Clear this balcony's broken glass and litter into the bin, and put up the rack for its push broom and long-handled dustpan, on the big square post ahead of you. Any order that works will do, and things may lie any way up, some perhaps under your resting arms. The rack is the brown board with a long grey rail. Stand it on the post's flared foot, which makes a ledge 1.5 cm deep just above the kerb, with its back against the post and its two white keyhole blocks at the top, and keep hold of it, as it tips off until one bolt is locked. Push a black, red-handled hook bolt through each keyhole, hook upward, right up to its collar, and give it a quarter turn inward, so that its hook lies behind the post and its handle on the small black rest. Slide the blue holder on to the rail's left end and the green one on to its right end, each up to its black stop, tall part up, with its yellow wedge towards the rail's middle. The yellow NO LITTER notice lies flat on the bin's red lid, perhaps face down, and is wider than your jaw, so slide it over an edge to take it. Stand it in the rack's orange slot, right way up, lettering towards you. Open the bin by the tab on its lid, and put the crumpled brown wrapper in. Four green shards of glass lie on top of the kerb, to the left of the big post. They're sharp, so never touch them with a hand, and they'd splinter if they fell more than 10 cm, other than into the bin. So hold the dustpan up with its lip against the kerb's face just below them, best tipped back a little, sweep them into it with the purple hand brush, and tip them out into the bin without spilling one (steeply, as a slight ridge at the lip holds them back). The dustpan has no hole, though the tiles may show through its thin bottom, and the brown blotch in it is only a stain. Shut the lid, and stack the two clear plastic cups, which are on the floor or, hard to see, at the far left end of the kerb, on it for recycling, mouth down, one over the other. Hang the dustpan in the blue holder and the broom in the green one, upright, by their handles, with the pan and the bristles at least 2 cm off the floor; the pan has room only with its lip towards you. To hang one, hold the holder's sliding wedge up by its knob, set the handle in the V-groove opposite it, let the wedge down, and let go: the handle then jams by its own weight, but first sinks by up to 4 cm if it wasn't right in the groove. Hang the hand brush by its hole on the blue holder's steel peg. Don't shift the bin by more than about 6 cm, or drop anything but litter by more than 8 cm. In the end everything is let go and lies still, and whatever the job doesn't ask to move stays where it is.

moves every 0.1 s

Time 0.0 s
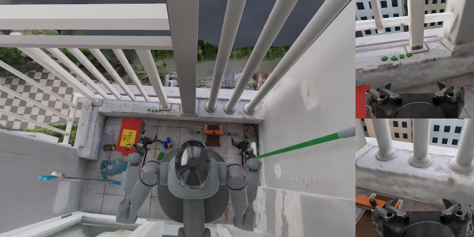C575 R591903322482558579598501522097e573832181 L424899333526557578595501468097e408821190

L514504501496497498460
L529509502492493495460
L537505504493493493460
L536505504493493494463
L535507504493493494474
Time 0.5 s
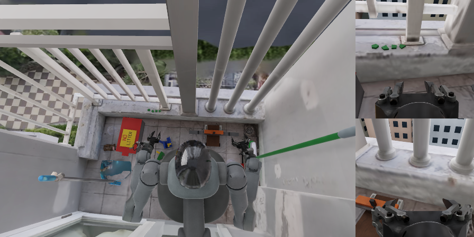C575 R591903322482558579598501522097e573832181 L436905333521566572598490481039e415828191

L539506505493493493486
L537507504493493494500e511517511
L539506505494493493500e507516513
L538508503493494493500
L524504503496496496500
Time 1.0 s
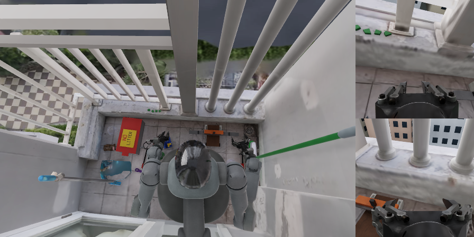C575 R591903322482558579598501522097e573832181 L453909334519573566597478496031e423837196

L524503503495496496500e505512511
L530507502492494494500e504515517
L534505504493495493500
L533506503491494493500
L534508501489493493500e487517532
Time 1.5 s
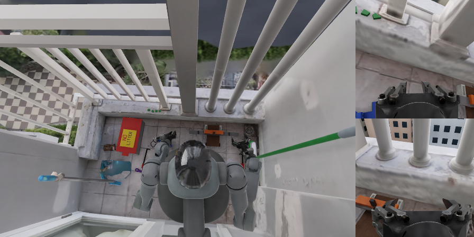C575 R591903322482558579598501522097e573832181 L468913334520580556594468512031e425845205

L526505502493496495500
L527505502492495495500
L532508500487492493500e513520530
L526503503492496494500e501513526
L522504503492495495500
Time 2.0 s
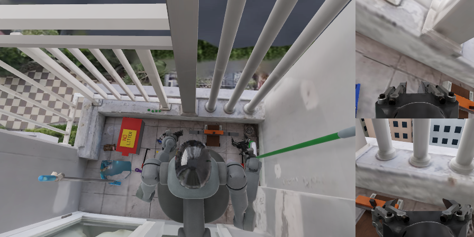C575 R591903322482558579598501522097e573832181 L481915334523587544588462527031e428852218

L527507500487492495500
L536504503486491492500e535518530
L533504503486491493500e525514533
L530505501485491494500
L533504501485492493500
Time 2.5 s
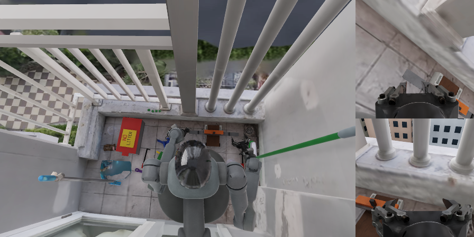C575 R591903322482558579598501522097e573832181 L498918333528593524578463551031e445859231

L530505502486491492500e516507531
L528505502486490492500e505505531
L524506500486491493500
L527505500486490492500
L526505501486489492500e497502526
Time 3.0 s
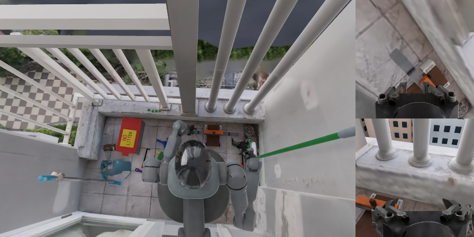C575 R591903322482558579598501522097e573832181 L513919333540591506560468573031e452862244

L525505501487490492500e494502525
L522506501488491492500
L522507500488490491500
L523506500487489490500e497500514
L520507501488490490500e494500513
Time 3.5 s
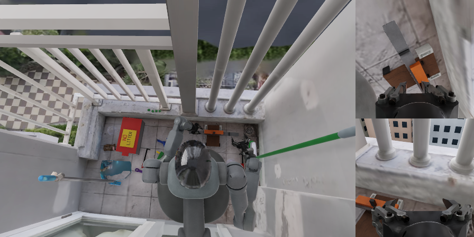C575 R591903322482558579598501522097e573832181 L526921333555583495540478589031e452862252

L517510501489491490500
L517511500489490488500
L518510500489490487500e494500504
L516511500490491488500e490500505
L506510500494495494500
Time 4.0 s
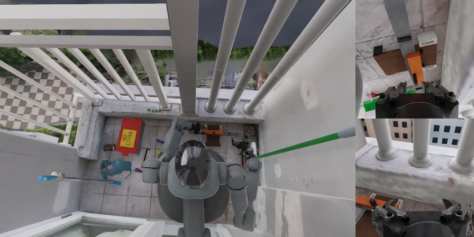C575 R591903322482558579598501522097e573832181 L535924334573568492522488597031e450862255

L507509499495495494500
L510506501494494492500e489500504
L510508498494495492500e485500506
L501509498497498497500
L503506499497498497500
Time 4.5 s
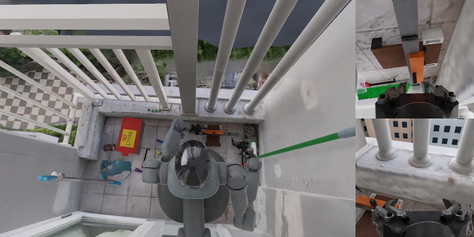C575 R591903322482558579598501522097e573832181 L539927333580560493514494599031e447862256

L506504500497497495500e488499505
L506504501497496494500e487499505
L502508498496497496500
L505507499496497495500
L505504501498497496500
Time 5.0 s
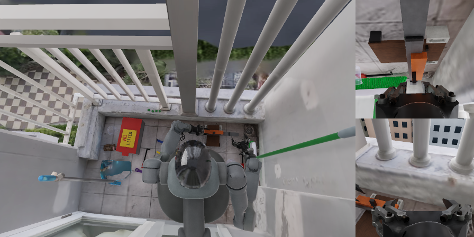C575 R591903322482558579598501522097e573832181 L542929334586551494507499600031e445862258

L502502501
hold
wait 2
L509505498
L517510498499500501500
L514508497
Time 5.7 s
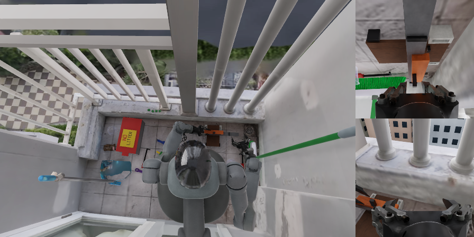C575 R591903322482558579598501522097e573832181 L546931333586550495506500600031e448862258

L511506500
L510509500
L511505499
L508504499e499499507
L507505501e498499508
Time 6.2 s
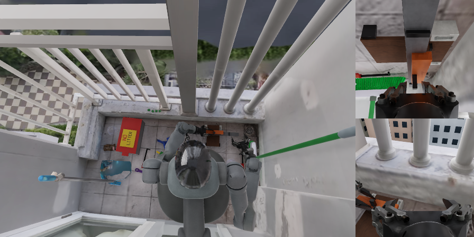C575 R591903322482558579598501522097e573832181 L551934333586550495506500600031e450862260

L505506500
L502504500
L505502500
L506503500
L507503500
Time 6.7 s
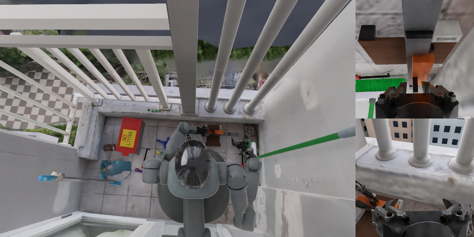C575 R591903322482558579598501522097e573832181 L553936332586551495506500600031e451861261

L506503500
L503502501500500500470
L501500501500500500470
L500500501500500500481
L500499501500500500491
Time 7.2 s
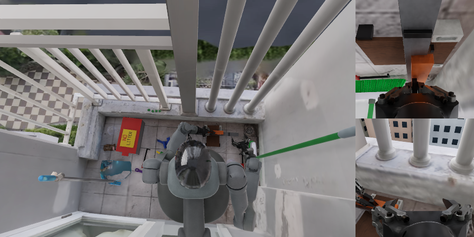C575 R591903322482558579598501522097e573832181 L554937332586551495506501600010e452861262

L500499501500500500491
L500499501500500500491
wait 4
L500486501
L500473501
L500463502503501499491
L500459503504500498491
L493458500511500498491
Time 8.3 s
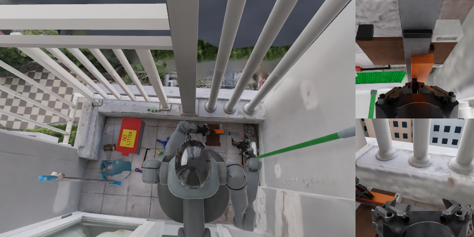C575 R591903322482558579598501522097e573832181 L553924332586551496506498600010e448862256

L487457498518500498491
L480463497520500499491e463498471
L478466498521501498491e461495475
L474473498521501498491
L473477498520500498491
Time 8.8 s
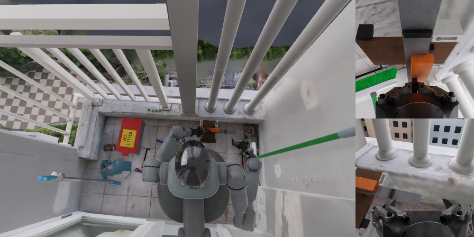C575 R591903322482558579598501522097e573832181 L541909331587547513506464593010e432860243

L473476498520500498491
L474473499520500498491
L476471499520500498491e468486480
L476470499520500499491e467485483
L477471499520501499491
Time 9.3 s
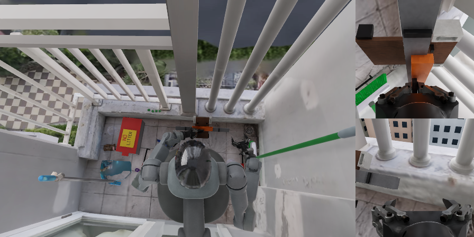C575 R591903322482558579598501522097e573832181 L528899331588540527505437577010e418854232

L478470500519501498491
L476473503519500498491
L476475504520500498491e467481496
L475475504520500498491e462478501
L475475501519501499491
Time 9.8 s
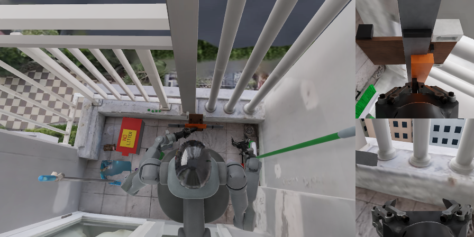C575 R591903322482558579598501522097e573832181 L514886334588524540503412547010e402845228

L475472499519501498491
L473470502519501498491e470477501
L475478508519500498491e471481512
L480487511518501499491
L489495508510501499491
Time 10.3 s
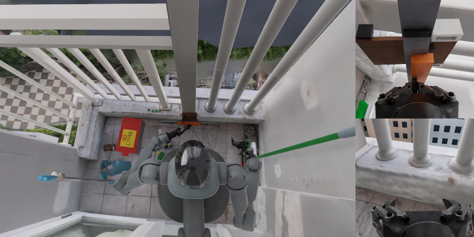C575 R591903322482558579598501522097e573832181 L502876337589508544501401517010e393838230

L493501511507500499491e489496519
L497502512507500499491e488496524
L497505511506500500491
L499504508505500499491
L499502508504500499491e493497518
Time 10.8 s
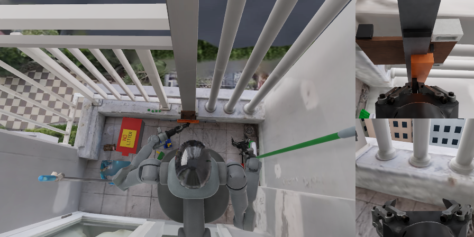C575 R591903322482558579598501522097e573832181 L501879342589503545500400507010e391838237

L499500508503500499491e489494521
L498501506504501500491
L499501506504500499491
L499500507503500499491
L500498505e496497511
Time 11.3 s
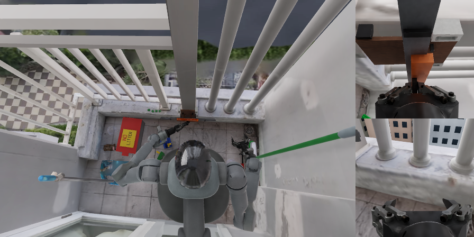C575 R591903322482558579598501522097e573832181 L500880345589501545500400502010e389837243

L500496502e494495509
L500497500
L500497500
L500496501
L500496501
L500495501
L500496501
L500496501
L500495500
L501495500
L501495500
L501495500
L502497508
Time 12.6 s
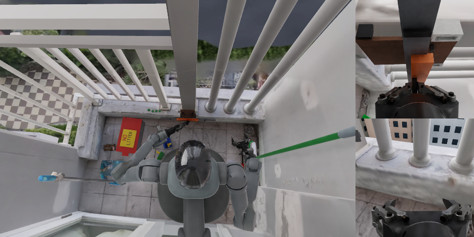C575 R591903322482558579598501522097e573832181 L500881346589501545500400502010e388837245

L504498515
L503500519
L503502517501500500491e500501518
L502503515e498499519
L500503513
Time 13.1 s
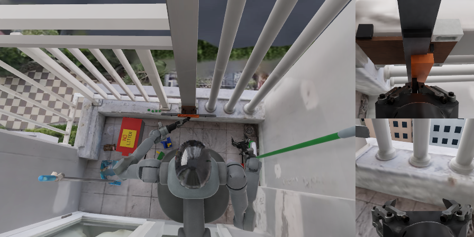C575 R591903322482558579598501522097e573832181 L501882353589500545500400501010e390838252

L499502507
L501502505
L501503505e498498511
L501501504e495495512
L499503502
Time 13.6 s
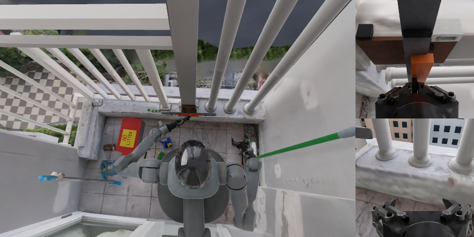C575 R591903322482558579598501522097e573832181 L501884356589500545500400501010e390838257

L499505502
L500504502
L501503502
L500504503e498498508
L500503503e497496509
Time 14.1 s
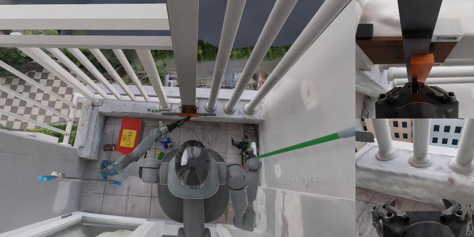C575 R591903322482558579598501522097e573832181 L502886356590500545499400501010e390839258

L499501502
L498500502
L498500502
L498500502
L498500502
L498500502
L498500502
L498500502
L498500502
L499500502
L499500502
L499500502
L499500502
R500499499501508500462 L499500502
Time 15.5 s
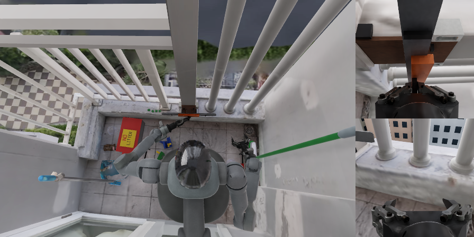C575 R591903322482558579598501522097e573832181 L502886356590500544499400501010e390838259

R499498498501516499462 L499500502
R494497497502519501472e469492488 L499500502
R493495499503519503490e476491490 L499500502
R493497498501518503500 L499500502
R494497500502519504500 L499500502
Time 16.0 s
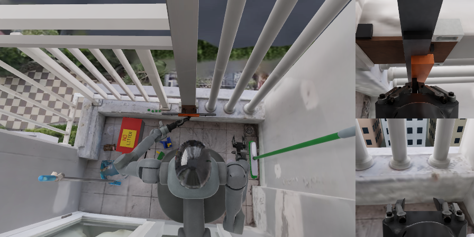C575 R592901321511556582599501486061e557830178 L502886356590500544499400501010e390838259

R496496501503519504500e479499499 L499500502
R496496501502519505500e498498498 L499500502
R494498500501517505500 L499500502
R495498500502517504500 L499500502
R497500497501518505500e504504503 L499500502
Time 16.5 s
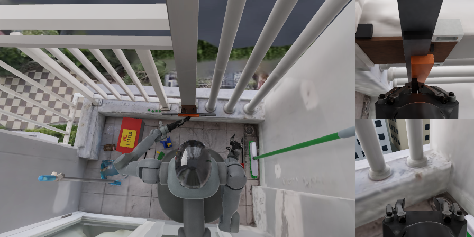C575 R593900320536555575587508452061e551831178 L502886356590500544499400501010e390838259

R497503494500517506500e507506504 L499500502
R500506488499516506500 L499500502
R503511481498517506500 L499500502
R506516476497508503500e518493494 L499500502
R506519475496498501500e535484487 L499500502
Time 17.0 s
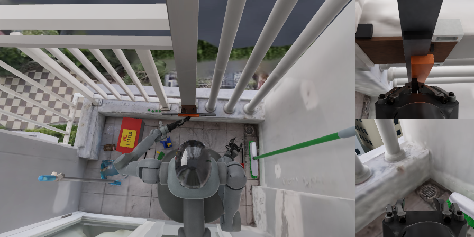C575 R594906311548561563572514432061e555830178 L502886356590500544499400501010e390838259

R511522470494495498500 L499500502
R507513482497496498500 L499500502
R507515481497493498500e541481493 L499500502
R508518476497488496500e555473492 L499500502
R508520474496487495500 L499500502
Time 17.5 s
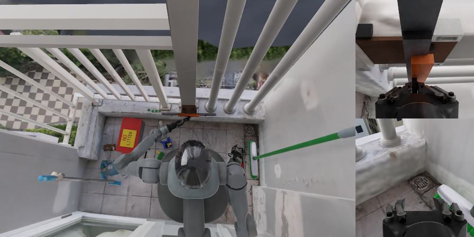C575 R598914299542562566581507442061e573820173 L502886356590500544499400501010e390838259

R507519473497488496500 L499500502
R508518471498487496500e531474496 L499500502
R510520467498487495500e529475497 L499500502
R508519467499487496500 L499500502
R508519465499488497500 L499500502
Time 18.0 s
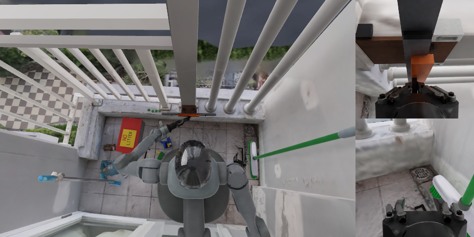C575 R601922285530561574592501462061e585809170 L502886356590500544499400501010e390838259

R509518464499489496500 L499500502
R507512477499493497500 L499500502
R506514477500493498500 L499500502
R505515474502490498500 L499500502
R508522463500490497500 L499500502
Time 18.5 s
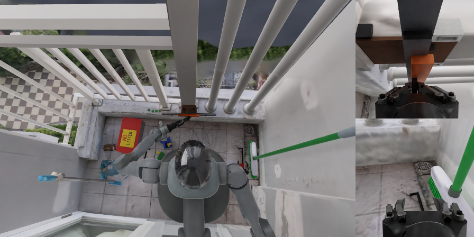C575 R603929272520557579597497477061e590805171 L502886356590500544499400501010e390838259

R505516475499494498500e497502499 L499500502
R504519479500495498500e492509500 L499500502
R505522479503494498500 L499500502
R506527472501494498500 L499500502
R504520478499496499500 L499500502
